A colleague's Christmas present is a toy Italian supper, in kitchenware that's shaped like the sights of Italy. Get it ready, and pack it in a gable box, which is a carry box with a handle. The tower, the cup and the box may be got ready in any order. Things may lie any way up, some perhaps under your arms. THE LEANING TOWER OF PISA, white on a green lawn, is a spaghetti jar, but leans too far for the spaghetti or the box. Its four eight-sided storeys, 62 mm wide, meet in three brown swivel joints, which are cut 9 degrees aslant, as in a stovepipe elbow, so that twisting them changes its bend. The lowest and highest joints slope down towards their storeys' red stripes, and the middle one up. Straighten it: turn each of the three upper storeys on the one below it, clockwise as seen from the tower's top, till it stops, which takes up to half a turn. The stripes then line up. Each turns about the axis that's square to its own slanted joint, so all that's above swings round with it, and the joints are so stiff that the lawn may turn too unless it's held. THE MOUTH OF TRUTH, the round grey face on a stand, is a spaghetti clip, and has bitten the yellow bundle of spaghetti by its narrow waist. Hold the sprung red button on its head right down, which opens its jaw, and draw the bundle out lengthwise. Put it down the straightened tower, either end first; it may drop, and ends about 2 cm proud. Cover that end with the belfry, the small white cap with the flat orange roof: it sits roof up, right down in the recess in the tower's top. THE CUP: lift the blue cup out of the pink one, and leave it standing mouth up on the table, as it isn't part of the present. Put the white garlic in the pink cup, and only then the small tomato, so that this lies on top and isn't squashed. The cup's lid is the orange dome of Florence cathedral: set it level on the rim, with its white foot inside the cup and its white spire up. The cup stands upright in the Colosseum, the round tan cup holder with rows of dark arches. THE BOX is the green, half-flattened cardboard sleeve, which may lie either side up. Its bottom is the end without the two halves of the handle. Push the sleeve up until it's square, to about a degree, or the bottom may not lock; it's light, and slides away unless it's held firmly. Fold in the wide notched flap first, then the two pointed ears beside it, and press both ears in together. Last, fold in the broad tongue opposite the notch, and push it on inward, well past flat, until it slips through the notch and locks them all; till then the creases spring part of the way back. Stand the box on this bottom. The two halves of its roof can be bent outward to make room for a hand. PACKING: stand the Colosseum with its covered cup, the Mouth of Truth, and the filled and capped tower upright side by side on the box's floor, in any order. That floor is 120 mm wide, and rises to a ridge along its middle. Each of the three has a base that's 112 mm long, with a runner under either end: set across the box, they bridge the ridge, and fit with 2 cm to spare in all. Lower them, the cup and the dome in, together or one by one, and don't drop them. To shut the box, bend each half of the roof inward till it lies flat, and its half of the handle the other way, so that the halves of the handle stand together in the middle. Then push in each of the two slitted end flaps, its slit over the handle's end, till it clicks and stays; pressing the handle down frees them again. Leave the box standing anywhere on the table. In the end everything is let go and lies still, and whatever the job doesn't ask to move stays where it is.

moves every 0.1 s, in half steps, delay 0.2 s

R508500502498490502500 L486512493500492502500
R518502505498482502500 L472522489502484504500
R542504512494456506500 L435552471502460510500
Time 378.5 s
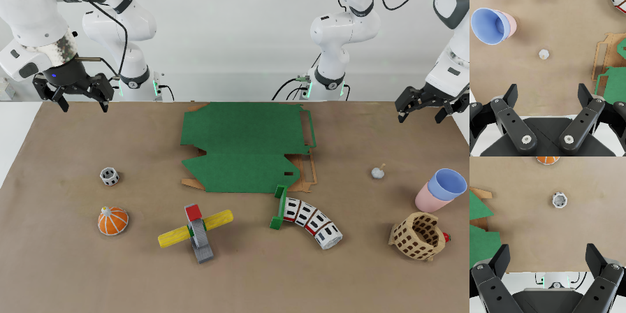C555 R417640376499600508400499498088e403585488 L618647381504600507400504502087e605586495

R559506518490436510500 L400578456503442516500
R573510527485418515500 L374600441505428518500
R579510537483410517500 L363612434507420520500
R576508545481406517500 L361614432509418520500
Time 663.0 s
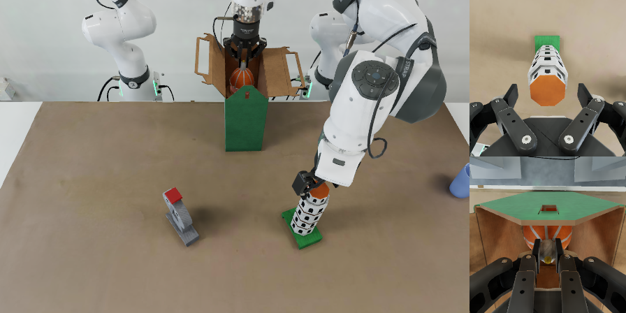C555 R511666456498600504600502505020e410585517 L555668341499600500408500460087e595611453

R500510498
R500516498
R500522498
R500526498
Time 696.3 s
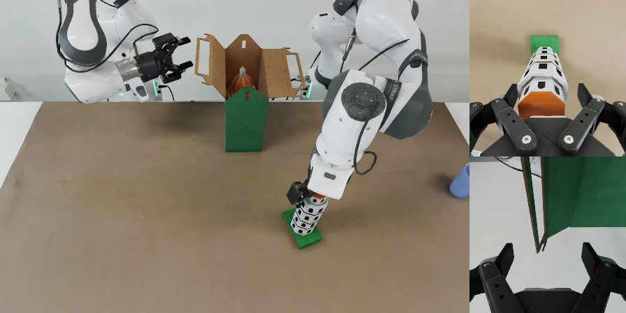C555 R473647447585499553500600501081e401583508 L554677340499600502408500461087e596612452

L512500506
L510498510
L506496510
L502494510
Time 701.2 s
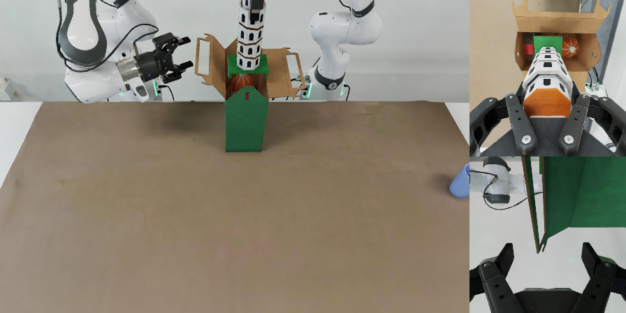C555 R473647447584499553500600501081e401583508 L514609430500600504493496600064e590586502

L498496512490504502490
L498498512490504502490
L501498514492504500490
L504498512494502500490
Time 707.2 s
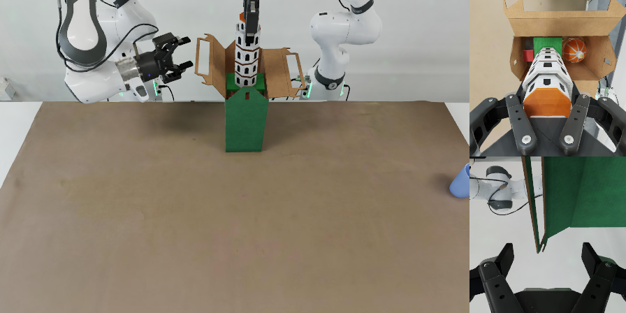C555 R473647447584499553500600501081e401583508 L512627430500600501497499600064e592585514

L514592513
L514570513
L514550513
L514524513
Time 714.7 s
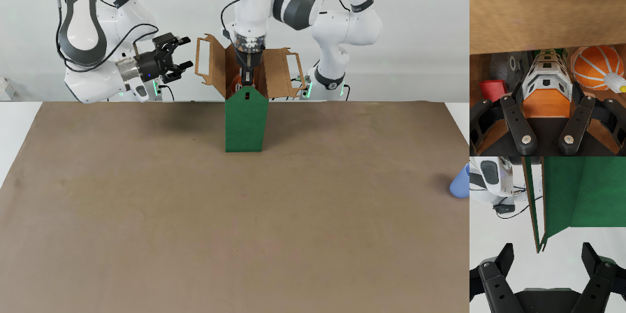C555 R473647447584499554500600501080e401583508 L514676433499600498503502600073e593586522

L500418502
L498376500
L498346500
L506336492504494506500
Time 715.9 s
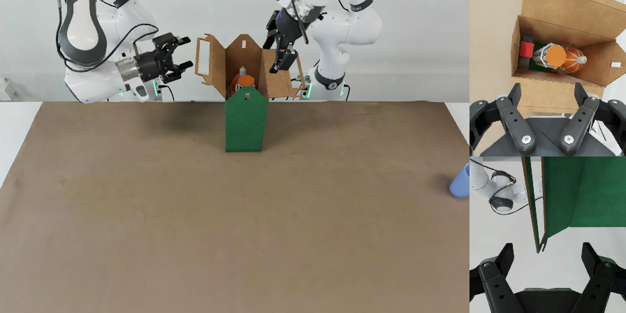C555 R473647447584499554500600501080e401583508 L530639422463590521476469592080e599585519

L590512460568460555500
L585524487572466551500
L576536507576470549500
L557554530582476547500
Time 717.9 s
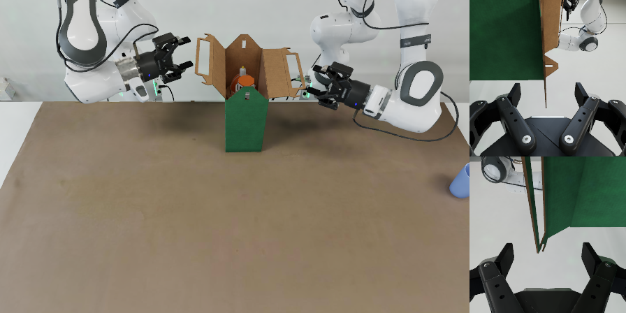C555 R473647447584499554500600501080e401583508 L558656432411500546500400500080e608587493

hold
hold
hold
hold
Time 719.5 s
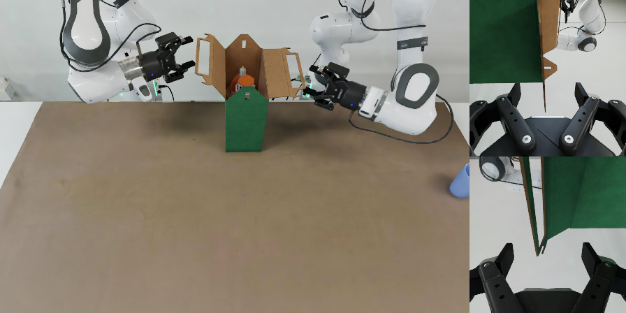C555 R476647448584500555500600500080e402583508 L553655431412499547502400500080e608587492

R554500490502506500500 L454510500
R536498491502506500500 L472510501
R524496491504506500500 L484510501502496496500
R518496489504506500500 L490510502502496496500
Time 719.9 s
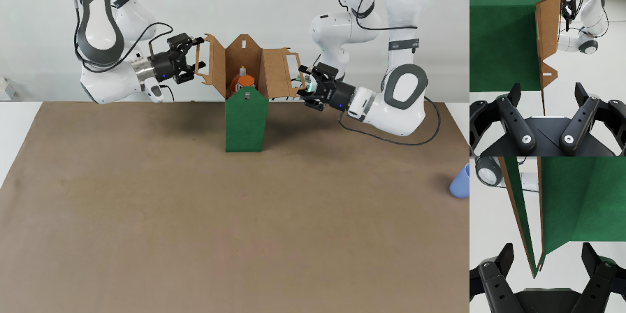C555 R483647448584501555500600499080e403583507 L546655431412499548502400501080e606587492

R518496489504506500500 L490510502502496496500
R516496489504506500500 L490508502502496496500
R516496489504506500500 L492506504
R514498493502504500460 L494502504502498498460
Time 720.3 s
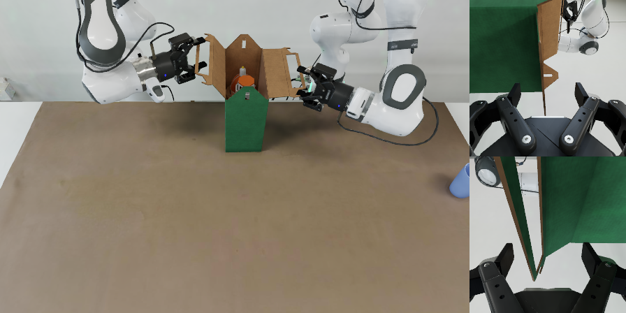C555 R483647447584500554500600500080e403583507 L546656430412499548501400500080e606587492

R510498496502502500460 L498500504500498498460
R504500500502502500460 L500498502500498498460
R500500500500502500460 L502496502498498500460
R498500500500502500460 L502494502498500500460
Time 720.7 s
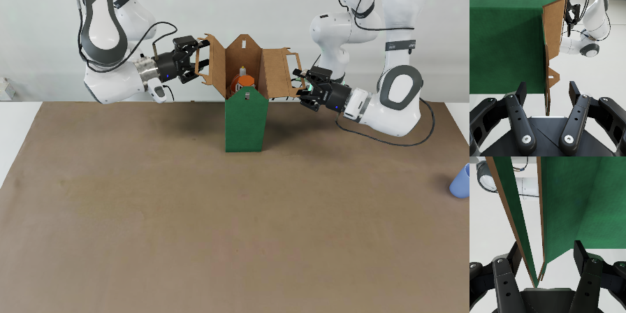C555 R486647447585500553500600501049e403583507 L545657431412499547500400499050e606587492

R496500500500500500463 L502494504498500500460
R496500502500500500477 L500496504498500500471
R498500502500500500492 L500496504498500500486
L500498504
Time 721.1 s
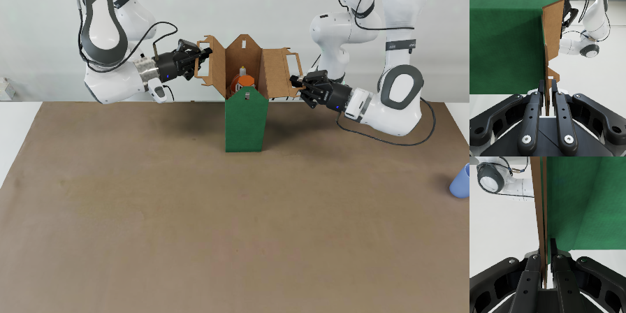C555 R485647446585499553500600501003e403583507 L545657430412499547500400499003e606587492

hold
hold
hold
hold
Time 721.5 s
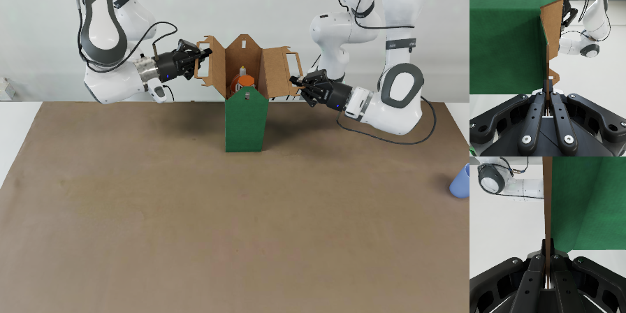C555 R485647446585499553500600501003e403583507 L545656431411500546500400500003e606587493

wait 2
R500500502 L500496502
R502500502 L498492502
R506496502 L494478502
R512494502 L490466502
R518490503 L482456501
R524488503 L476450501
R530486503 L466450501
R532486503 L460454498
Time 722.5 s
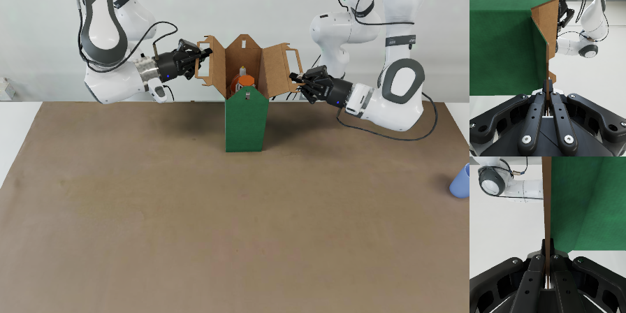C555 R486646446585499553500600501003e403583507 L544652431411500546500400500003e605586496

R532488503 L456462498
R532490503 L454470498
R532494503 L456478498
R530494503 L456484496
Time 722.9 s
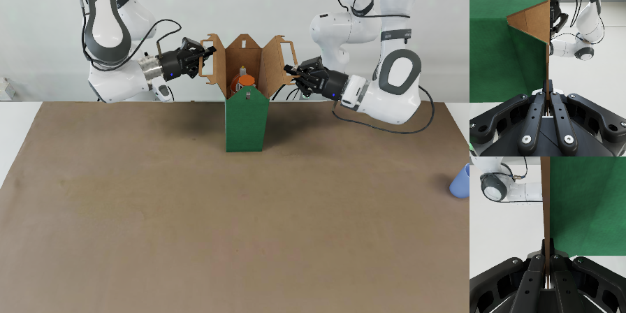C555 R489645446585498553501600502003e403583507 L538646431411499546501400501003e604586499

R528496503 L464490497
R524498503 L470492497
R518500501 L480494497
R514500501 L486496497
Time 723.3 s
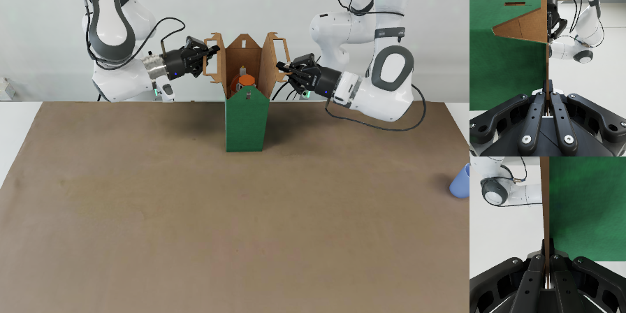C555 R492644447585498553501600502003e403583507 L533644431411499545501400501003e604585500

R512500500 L490496498
R512500500 L492496498
R512500500 L492496498
R510500500 L496498498
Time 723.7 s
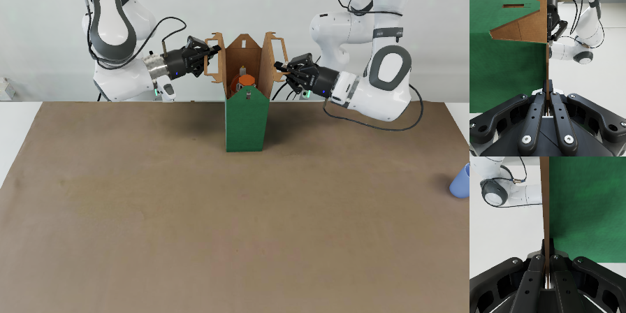C555 R492644447585498553501600502003e403583507 L532644431411499545501400500003e603585500

R506502500
hold
L504498498
R496502500 L504498498
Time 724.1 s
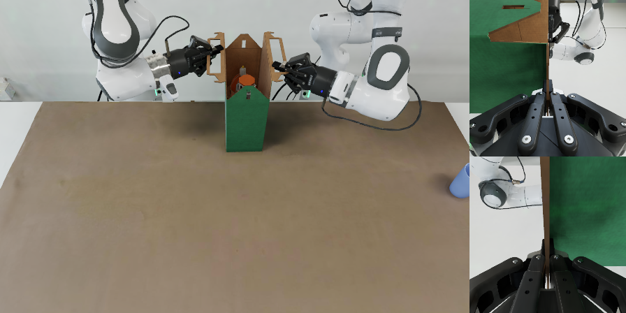C555 R494644447585499553500600501003e404583508 L531644431411500546500400500003e603585501

R496502500 L504498498
R496502500498500500540 L504498498502502500540
R496502500498500500540 L504498498502502500540
R496502500500500500540 L504498498502502500540
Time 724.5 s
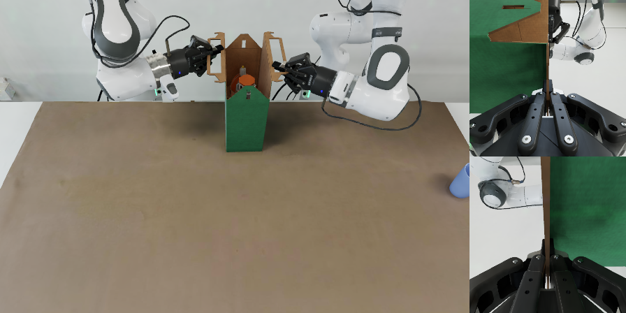C555 R494644447585500553500600501004e404583508 L531644431411500546500400500003e603585501

R494498504500500498540 L504506494500500500540
R494498504500500498532 L504512492500498498533
R494498504500500498520 L504512494500498500521
R496496504500498498508 L504512494500498500509
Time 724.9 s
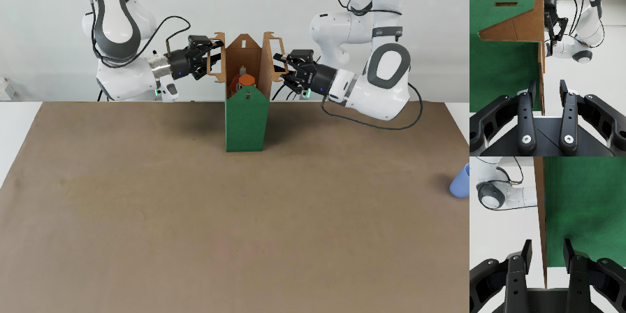C555 R494644446585500552499600501052e404583508 L531642431412499547500400500051e603585500

R496496506 L502510496
R496496506 L500508498
R496496504 L500504500
R496498504
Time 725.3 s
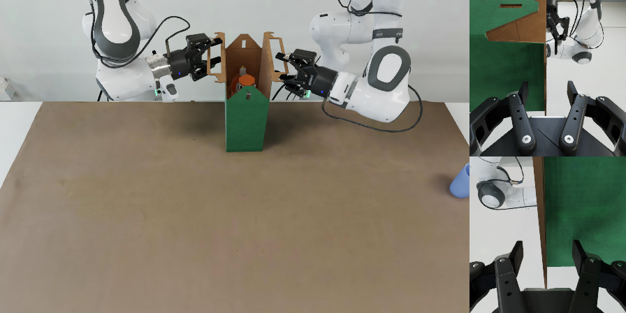C555 R494644446585500553499600501061e404583508 L531643430412499547501400498060e603586499

hold
hold
hold
R502498500498500502500 L496498502498500498500
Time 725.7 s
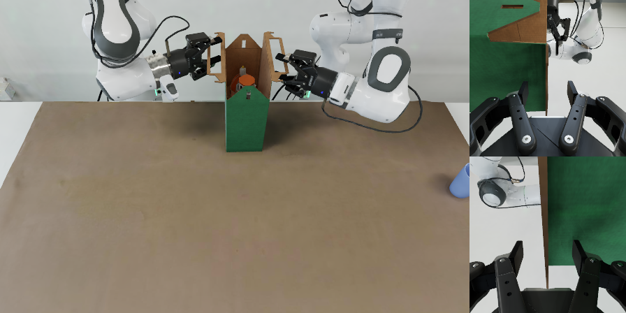C555 R494644447585500553500600502061e404583508 L531643430412499547501400499060e603586499

R506494500498500504500 L492494504498500496500
R516486503500500508500 L482486503498500490500
R526478503499500514500 L474478507501500486500
R538476504499500524500 L464474509501500476500
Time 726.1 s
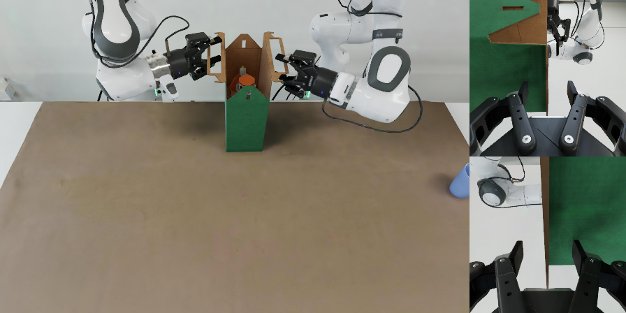C555 R494644447585500553500600501061e404583509 L531643430412500547500400500060e603585500

R550476502499502532500 L458470510503500470500
R558486500498502542500 L453478512504500460500
R562494500498500548500 L451486512504500454500
R562502500498500552500 L449496512504498450500
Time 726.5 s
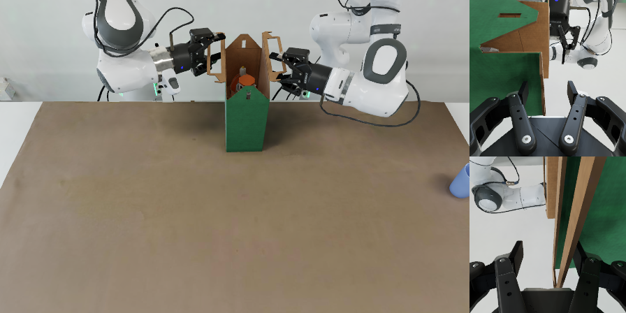C555 R497642448584509553489599500061e404584513 L526642429412510547489401500060e602585502

R562508498500500552500 L452504510504498448500
R562514496500502552500 L454510510506496448500
R560518494500502552500 L456514508506496448500
R556522494500502550500 L460520506506496450500
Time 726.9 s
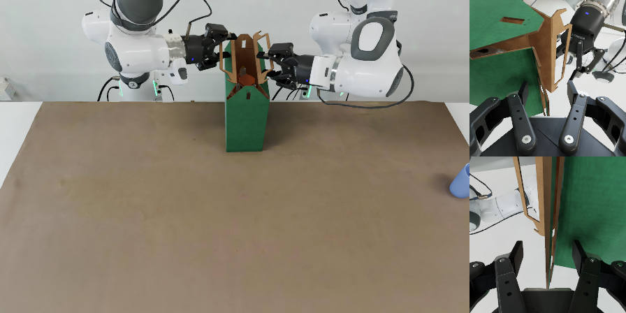C555 R504643449579531553465594499061e405584516 L519643429418532548465407501060e600585507

R554524494500502548500 L464522507506496452500
R546520492500502538500 L472518507506496462500
R542516490503502530500 L478514505505496470500
R537508487503500518500 L486508505507496480500
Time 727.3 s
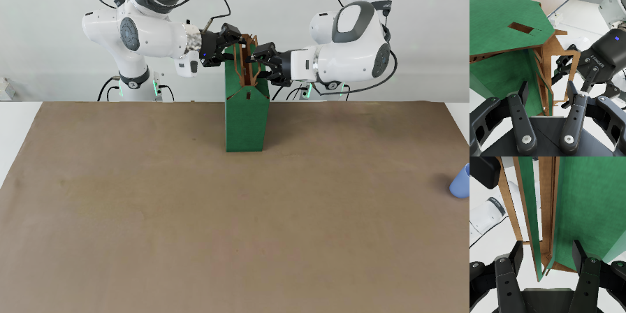C555 R508647449569550552443582497061e407584517 L514647430427550547444417501060e599585508

R533504487506500510500 L492504504506496488500
R531502487506500504500 L494502504506496492500
R531500487506502502500 L494502504506496494500
R529500487 L494502504506496494500
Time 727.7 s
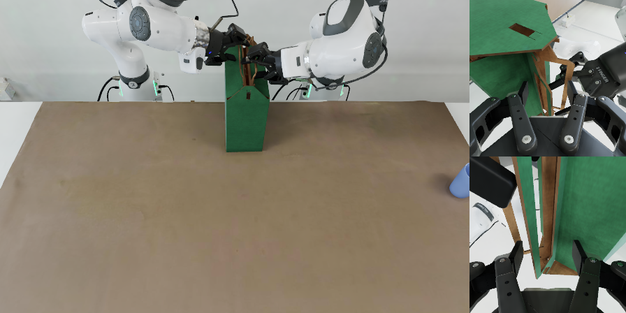C555 R509648450566555552438578497061e407584516 L513648430430554547439421501060e598585508

R529498487 L494502504506496494500
R526498491 L494500504506498496500
R520498493 L496500502
R512498496
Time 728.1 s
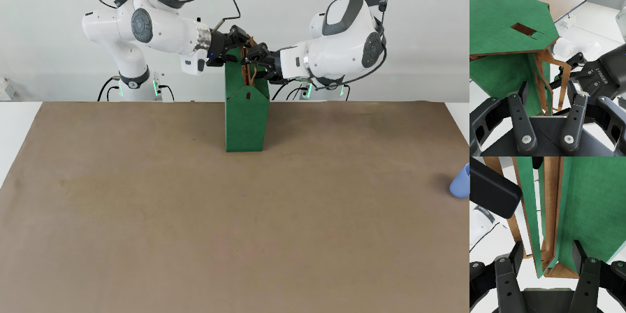C555 R511649448566554552437578498061e408584514 L512648430431555547437422498060e598585508

hold
R498502500500500502500 L500502498
R496504502498500504500
R498508502498500508500 L498506498500500498500
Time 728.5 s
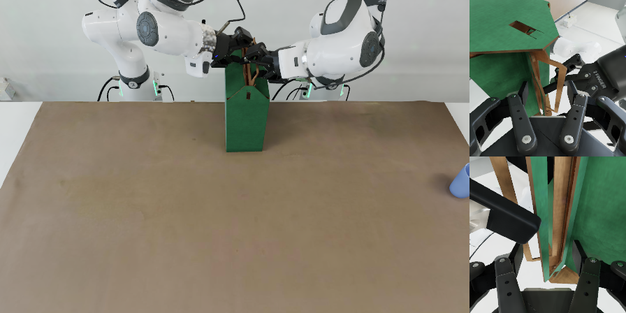C555 R513648448566554553437578499061e408584512 L512648431431555548437423497060e598585508

R502510502498500510500 L496508498500500494500
R502510504498500508500 L496510498500500492500
R502510502500500506500 L494512498500500492500
R500508502 L494510498
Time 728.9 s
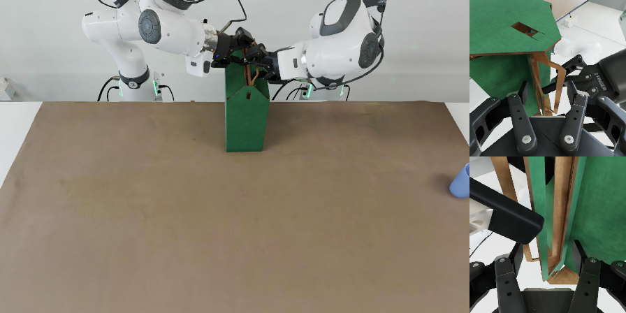C555 R513649448564557552434575499061e409584511 L512649430432556548435424497060e598585507

R498506502 L496510498
R498504502 L496506500
R498502502 L498504500
hold
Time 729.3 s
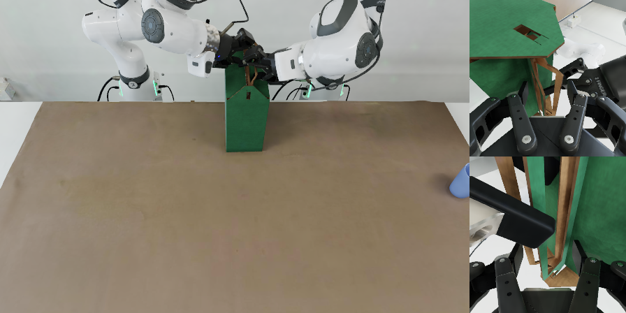C555 R514650448563557552433574499061e409584511 L512650430433557548434425497060e598585506

hold
hold
hold
hold
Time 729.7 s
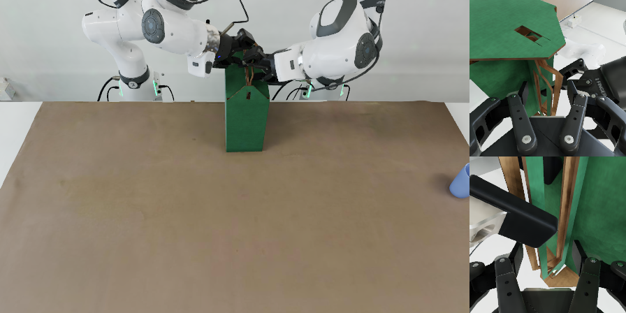C555 R513650448563558552433574499061e409584511 L511650430433557548434425497060e598585506

hold
hold
hold
hold
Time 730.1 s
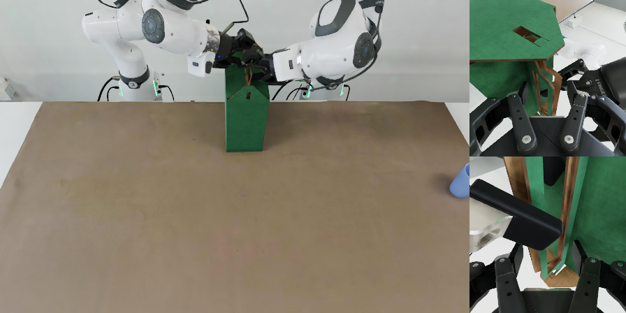C555 R513650448563558552433574499061e409584511 L511650430434557548433425497060e598585506

hold
hold
hold
hold
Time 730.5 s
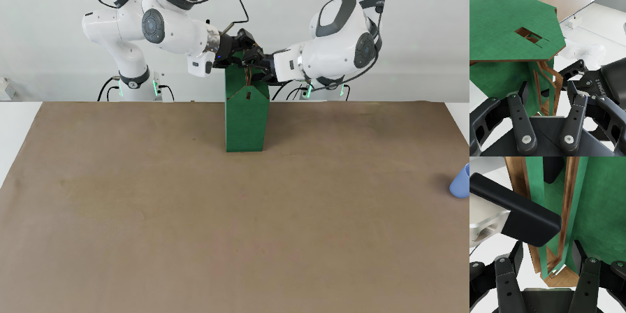C555 R513650448563558552433574499061e409584511 L511651430433557548433425497060e598585506

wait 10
R490494496 L508490494
R482488489 L519482487
R463468473 L543462470
R446448458 L564446453
R439436478494506498460 L567448417494494498460
R440434502488514498460 L561460386490490498460
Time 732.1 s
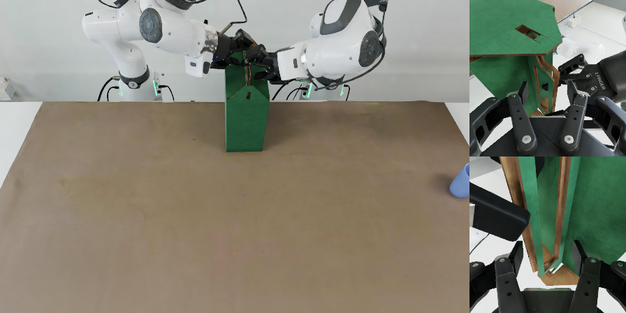C555 R510649445562559552432573498061e408584513 L516646428433557548434425497060e598585506

R454454554478524499460 L542482358488486498460
R464472601470530499460 L526500341488484500460
R471488633466538497472 L495526364490484500470
R476498643462542494482 L470546395492488500480
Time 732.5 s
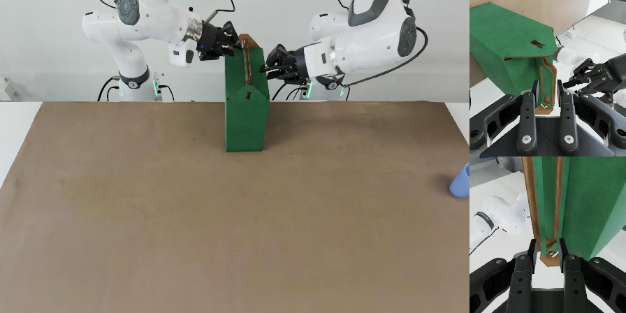C555 R503642447565562543431573498018e405588526 L525640412431561538433426498020e599586501

R476504643460546494500 L448560450494492500489
R476504639458546492500 L434562493
R498520602466538491500 L439550516
R519534567474528489500 L451540522
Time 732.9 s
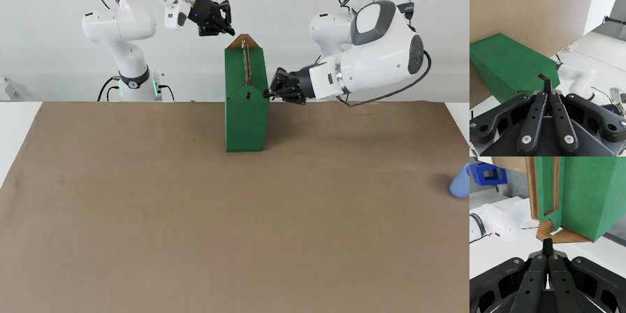C555 R501642468569569519430571498001e399603557 L521646400429562533433426497000e599587493

R539544526484516489500e482570551 L471526513
R552548500494508490500 L486514505
R550532492502502490500 L492508502
R544518494504498490500 L494504500
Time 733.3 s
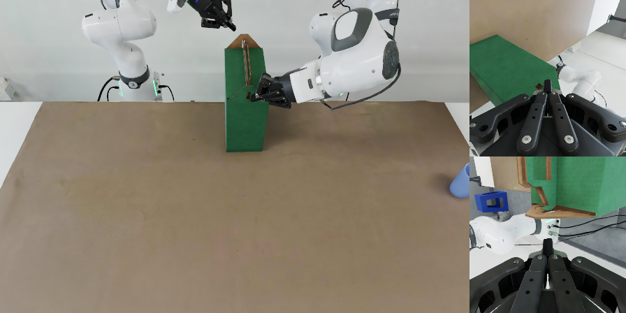C555 R504649475571570500430571498001e394621574 L516651403430563534432427498000e598587493

R534502497504494490500 L494504500
R528492501504492490500 L494502502
R524488503502492490500 L494500504
R522484505502492490500 L496498504
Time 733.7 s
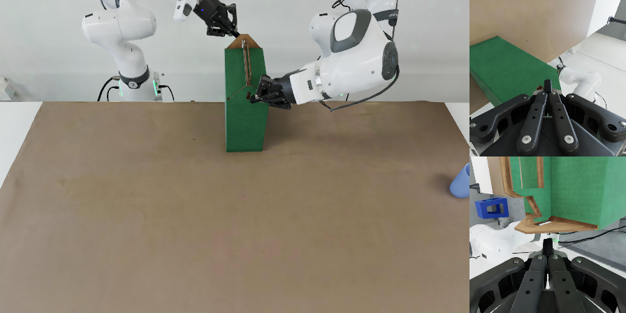C555 R507653474571570499430571500001e395621574 L515652402430563532432426497000e598587493

R522484505502492490500
R522484507502492490500
R518486505502492494500
R514488503500494496500
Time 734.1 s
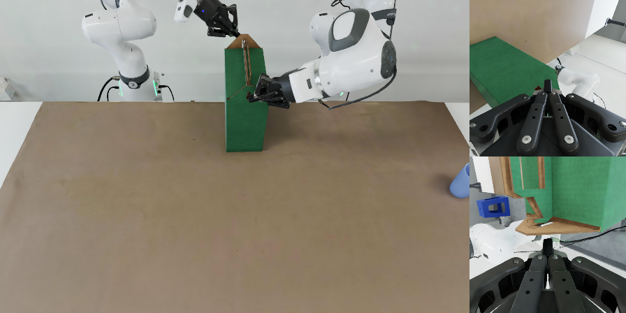C555 R508653474573568501432573500001e395620573 L515651403429563531433426497000e598587494

R510490502
R506492502
R502494502
R498496502
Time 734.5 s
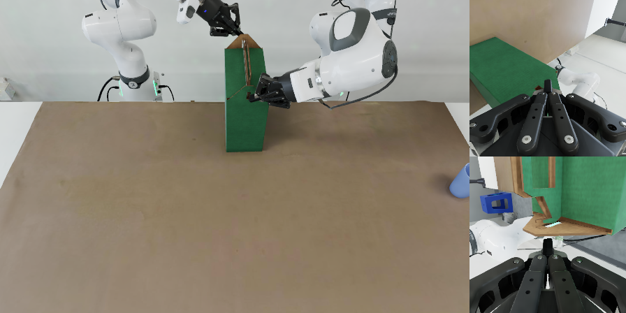C555 R510652474574567503433574498001e396618572 L515651403429563531433426497000e598587495

R498498502
R496500502
R496500502
R496502502
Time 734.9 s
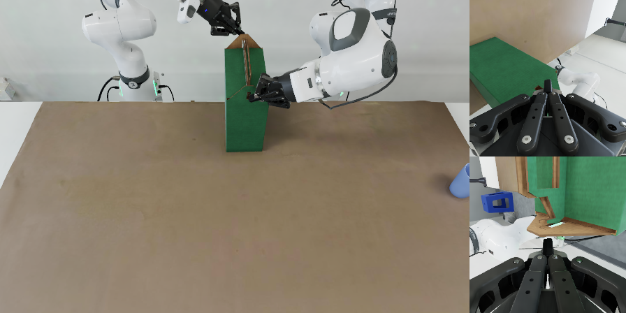C555 R510651474574567503433574498001e396617572 L515651403429563531433426497000e598587495

R498502504
R498502504
R498502504
R496502502
R496502500
R496502500
R496502500
R496502500
R496502500
R496502496 L500502500
R496502494 L500500504
R495502486 L502500510
R495502480 L501500516
R493502472500498502500 L503500524502498500500
R493504466 L505498530
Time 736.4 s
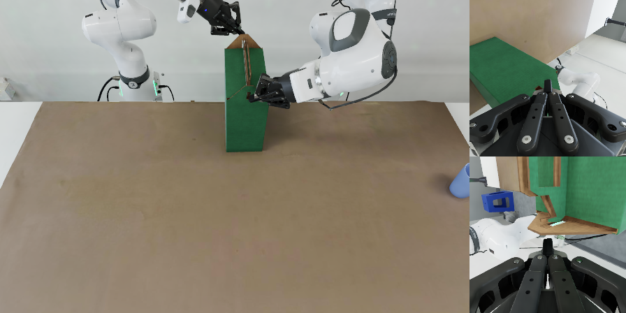C555 R510651474575566503434575498001e396617572 L515651403429563531433426497000e598587494

R494504462 L507496536
R496504460 L510494540
R496504460 L512490545
R498502462 L514488547
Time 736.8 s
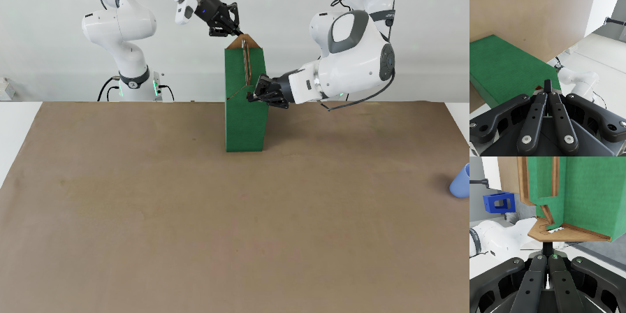C555 R509651471575566502434575497001e396616571 L514652405428562532434425496000e598587496

R498500462 L514490547
R496500454 L516492547
R496502452 L516494545
R498502452 L516496545
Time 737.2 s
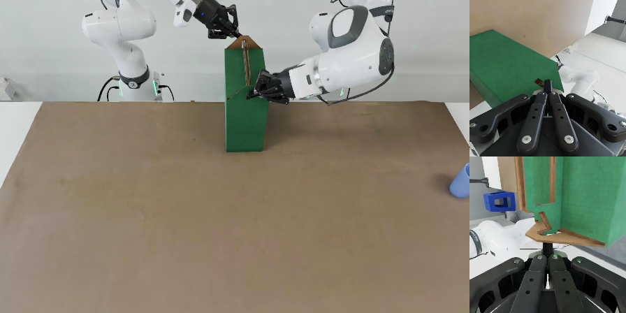C555 R508651470575566504434575497001e398614569 L515652409428562532434425496000e598586499

R500502462 L514498543
R503500472 L514498539
R507498480 L513498533
R507496484 L511498528
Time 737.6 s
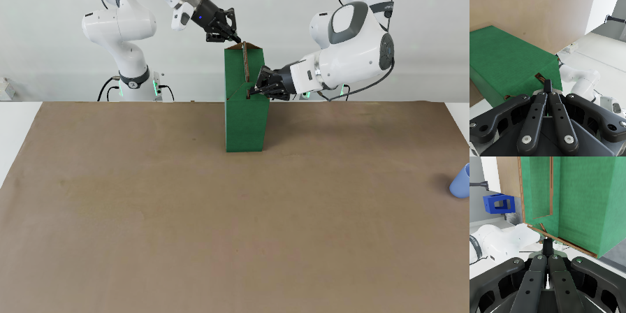C555 R507651466575566503434575498001e399612568 L515651411428562531434425496000e598585502

R507498484 L511496524
R505498484 L511496522
R505500486 L509494518
R502502488 L508496512
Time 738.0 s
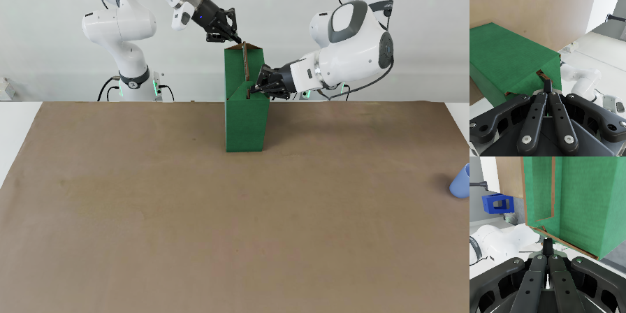C555 R508651465575567503433575497001e400611567 L516652413428562532434425496000e598585504

R500504490 L506498508
R498506490 L504502506
R496506492 L502506504
R496506492 L500508502
